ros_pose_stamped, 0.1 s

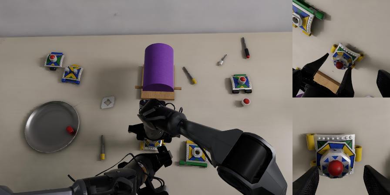R 240 -7 61, -1 -3 -100, -11 -99 3, 59. L 151 9 144, 42 -25 -87, -29 88 -38, 98. Camera 10 -1 872, 43 3 -90, 1 -100 -3
right_pose: {position: {x: 0.2403, y: -0.0073, z: 0.0614}, orientation: {x: 0.998, y: -0.055, z: -0.005, w: 0.017}}
right_gripper: {position: 0.0593}
left_pose: {position: {x: 0.1508, y: 0.0091, z: 0.1444}, orientation: {x: -0.183, y: 0.950, z: -0.166, w: 0.190}}
left_gripper: {position: 0.0982}

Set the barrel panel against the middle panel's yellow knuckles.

right_pose: {position: {x: 0.2439, y: -0.0015, z: 0.0912}, orientation: {x: 0.998, y: -0.055, z: 0.006, w: 0.000}}
right_gripper: {position: 0.0601}
left_gripper: {position: 0.0995}
